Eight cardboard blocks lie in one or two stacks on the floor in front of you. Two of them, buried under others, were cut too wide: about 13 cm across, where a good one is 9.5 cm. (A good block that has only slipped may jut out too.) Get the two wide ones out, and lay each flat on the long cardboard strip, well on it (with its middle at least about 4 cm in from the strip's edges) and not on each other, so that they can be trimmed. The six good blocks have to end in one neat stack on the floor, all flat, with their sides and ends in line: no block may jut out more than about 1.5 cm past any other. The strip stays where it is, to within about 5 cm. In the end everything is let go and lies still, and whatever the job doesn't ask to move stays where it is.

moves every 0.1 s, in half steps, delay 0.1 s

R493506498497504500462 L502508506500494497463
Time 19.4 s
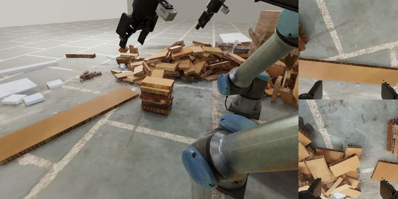C531 R579533518461588527444501417088 L486530388461587529441500419088

R488514494494508499462 L506514513502488493463
R470534488486520496463 L511534532503472485463
R459548484479528493481 L515550547507462479478
R437568476471540490500 L522572569509446470493
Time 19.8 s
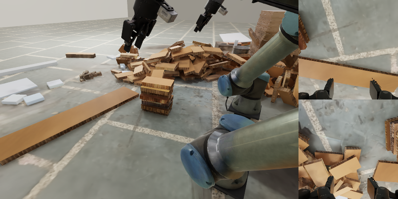C531 R576537516464590526438498422052 L487534391463589527450505414054

R429578472468546489500 L526582577511438466500
R419584470466550489500 L529588587512430460500
R421582471466550489500 L530590586512430460500
R419582470466550489500 L530590589512428460500
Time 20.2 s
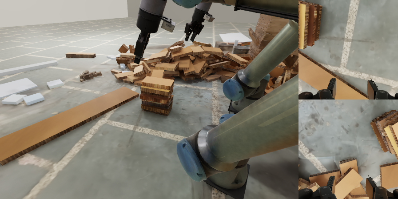C531 R563550511476596515418489444050 L492548405474594520489518402051

R421584469466550489500 L530590586510430461500
R421584469464550490500 L529588587510430461500
R421584469463552489500 L529588587513430462500
R418584468463552489500 L530588589513428462500
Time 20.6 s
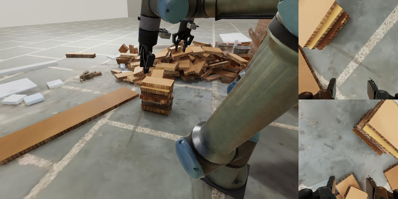C531 R547567505486599497403486480050 L498566423491598519542521412051

R420584467464550488500 L532590587512428460500
R420582467466550489500 L532588587512430460500
R420582467466550489500 L529588587512430460500
R429572472470544491500 L526576577509440467500
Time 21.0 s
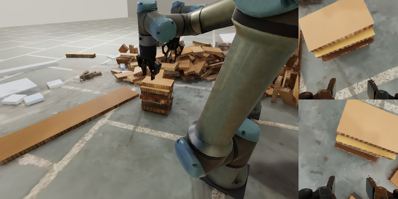C531 R533582499490597479401492514050 L503582439505597526580512441051

R437564476473538491500 L523568567507446471500
R458542485482526494500 L516546546505464481500
R468528489486518496500 L511532530504476486500
R486510496494508499500 L506512513502492493500
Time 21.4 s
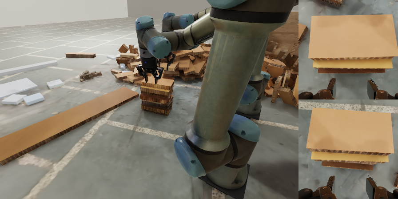C531 R524591496489594469406500533050 L506591448511594531593501464051

R493506498 L504506505
hold
hold
hold
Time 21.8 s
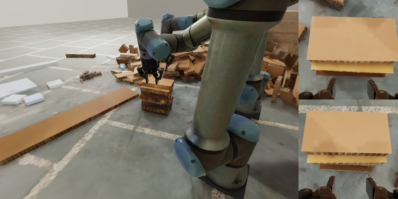C531 R523592495488594467406500534050 L507592449512594532594500466051

hold
R497512484 L505508509
R497526467 L509518518
R494542451500502500500 L517536527500502500500
R493548449 L518550526
R492546458 L517550525
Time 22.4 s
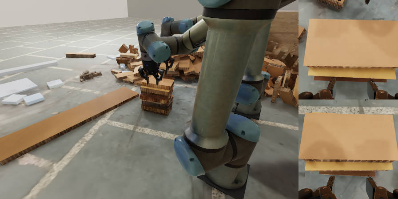C531 R523597490488594468406500535050 L508595452512594532594500465051

R491542469 L512544521
R492526481 L508526517
R495516484 L507516515
R496504488 L506504511
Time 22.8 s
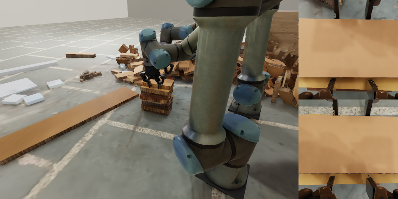C531 R521603484488594468406500535050 L510602456512594532594500465051

R497502490 L503500510
R498500494 L501498504
hold
hold
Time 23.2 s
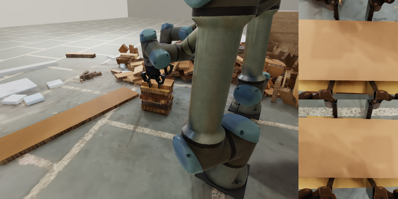C531 R521603483488594468406500535050 L511603457512594532594500465051

hold
R493488485 L497486493
R489476473 L492474481
R475454440 L479454448
R467444417 L471442426
R452458382 L455456390
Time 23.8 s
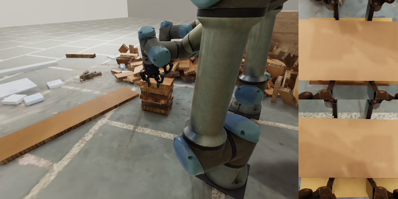C531 R517597475488594468406500535050 L507596449512594531594500465051

R446482366 L450480374
R441520353 L444520360
R441542353 L446540362
R444576360 L448574368
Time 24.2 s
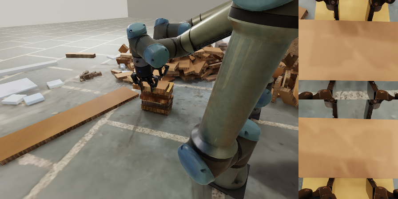C531 R508598451488594468406500535050 L498597425512594531594500465051

R448592368 L451588375
R454612378 L457608386
R455616383 L459614392
R460628396 L464626404
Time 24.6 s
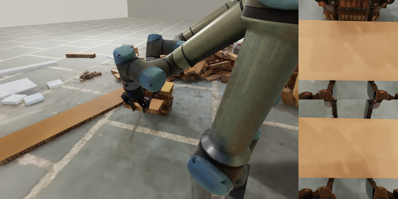C531 R500613432488594468406500535050 L490612406512594532594500465051

R464634404 L467634411
R474626429 L477626436
R482614448 L485614453
R490578475 L495578481
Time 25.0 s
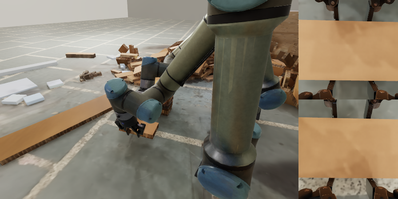C531 R494638416488594468406500535050 L483637390512594532594500465051

R496556485 L499554493
R499522496 L503522503
R499512496 L504510502
R499500496 L504500502
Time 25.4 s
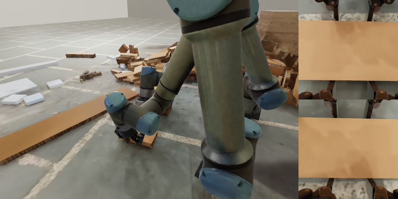C531 R493645415488594468406500535050 L483644389512594532594500465051

R499500496 L504500502
R499500496
R499500496
R499500496
R499500496
R499508496 L504508502
R502516496 L504516502
R502522496 L506522501
R502522496 L506522501
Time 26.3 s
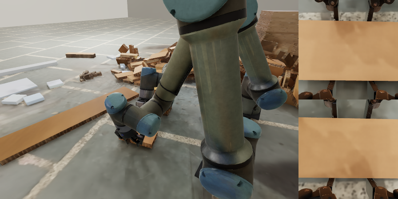C531 R493647415488594468406500535050 L483646389512594532594500465051

R500516497 L503516500
R500510497 L503510500
R503504503 L501504494
R505502509 L497502490
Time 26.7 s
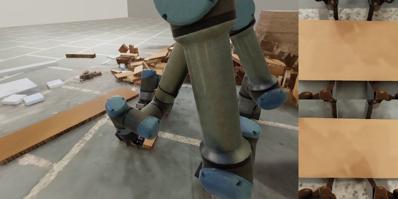C531 R493649415488594468406500535050 L483648389512594532594500465051

R505502509 L498502491
R501500504 L499500496
hold
hold
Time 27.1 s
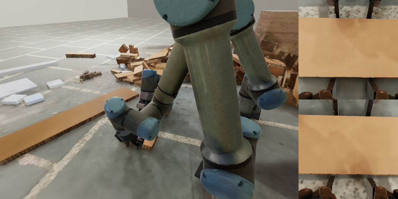C531 R494649416488594468406500535050 L483649387512594532594500465051

R501486507 L499488496
R502474512 L497474490
R507438525 L491438476
R513414533 L487412467
R519378549 L487378474
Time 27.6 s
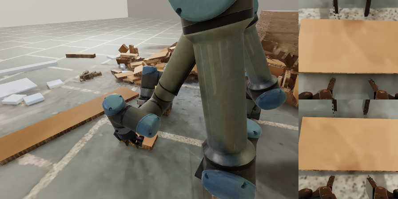C531 R495640419488594468406500535050 L482640384513594532594499465051

R523362558 L493362485
R529354574 L508354522
R531358583 L519358549
R535372598 L533372586
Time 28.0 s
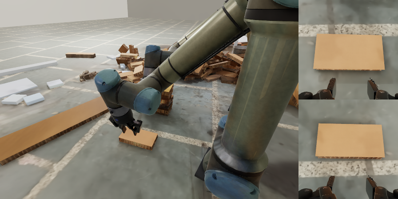C531 R500619429488594468406500535050 L482618384512594532594500465051

R538380605 L538380598
R545400617 L547402616
R549412625 L549414625
R553444637 L555446636
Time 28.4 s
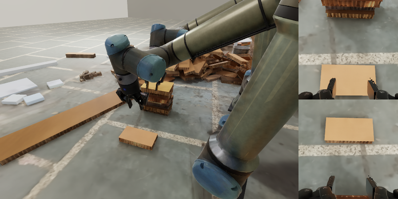C531 R508597451488594467406500535050 L490596405512594532594500465051

R554464641 L554464638
R555488643 L557488641
R557494641 L556494640
R550508626 L552512625
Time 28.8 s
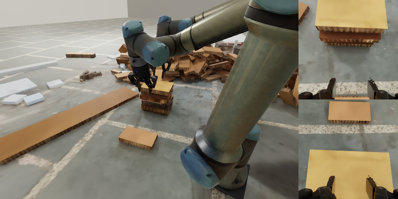C531 R517593473488594467406500535050 L499592427512594532594500465051

R545520610 L544524609
R529532574 L529534574
R523538551 L520534551
R509526521 L508522519
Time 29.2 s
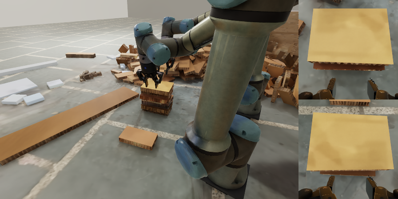C531 R524596491488594468406500535050 L506596445512594532594500465051

R505512509 L505512506
hold
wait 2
R498512501 L499512498500504500500
R497522500500496500500 L497522500500508500500
